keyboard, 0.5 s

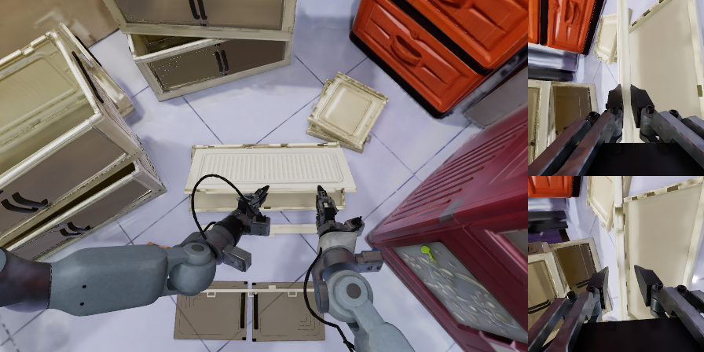R 142 816 185, -6 58 81, 0 82 -58, 34. L 5 824 197, 52 49 70, 0 82 -58, 10. Camera 1016, 0 96 27, 100 0 0

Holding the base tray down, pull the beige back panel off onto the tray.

R> a1 f8 w11 x3 L> x10
